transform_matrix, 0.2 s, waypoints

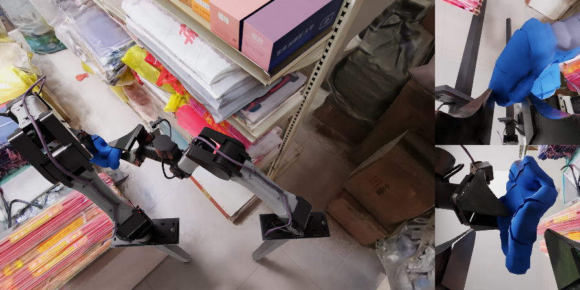R 268 339 11, 37 93 4, 1 4 -100, 87. L 248 423 23, -5 -14 -99, 93 -38 1, 32. Camera -151 0 795, 47 -1 -88, -4 -100 -2
right matrix: 0.928 0.011 0.371 0.268 -0.371 0.035 0.928 0.339 -0.003 -0.999 0.037 0.011; gripper: 0.087
left matrix: 0.374 0.926 -0.051 0.248 0.915 -0.378 -0.141 0.423 -0.150 0.006 -0.989 0.023; gripper: 0.032

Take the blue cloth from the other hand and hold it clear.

right matrix: 0.931 -0.013 0.365 0.273 -0.365 -0.023 0.931 0.356 -0.004 -1.000 -0.026 -0.004
left matrix: 0.374 0.926 -0.051 0.247 0.915 -0.377 -0.141 0.423 -0.150 0.006 -0.989 0.023; gripper: 0.000
